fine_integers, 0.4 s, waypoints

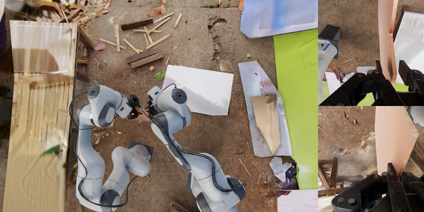R 328 226 702, -24 41 -88, -96 -23 15, 7. L 317 272 698, -3 -47 -88, 97 20 -14, 32. Camera 287 88 1794, 7 8 -99, 28 -96 -6
32807,22558,70154,-22310,18316,6826,656,31655,27187,69844,17391,22073,-5793,3211

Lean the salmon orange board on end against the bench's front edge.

32801,22520,70183,-22296,18333,6810,18,31765,26842,69551,17095,22013,-5467,0
